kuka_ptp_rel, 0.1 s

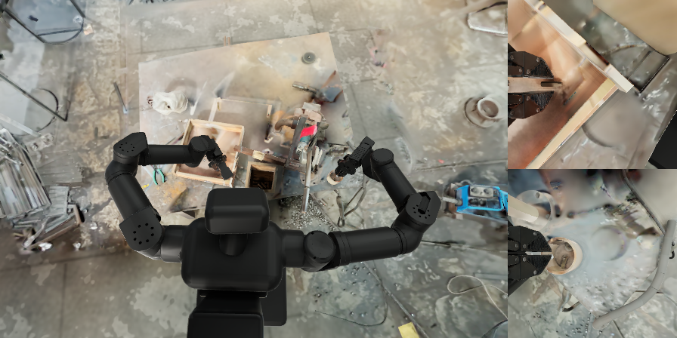R joints 100 -99 -79 -90 -158 36 -57, 369 -460 112, 0 0 -100, -62 -79 0, 5. L joints -83 40 -118 -105 -11 17 -58, 384 139 36, 0 0 -100, -59 80 0, 20. Camera 1 -44 1254, 30 1 -95, 6 -100 1

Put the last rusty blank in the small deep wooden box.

R: GRIP(0.0)
L: PTP_REL {A1 0.23, A2 -0.12, A3 -0.10, A4 0.29, A5 -0.09, A6 -0.06, A7 0.24}
L: GRIP(18.8)
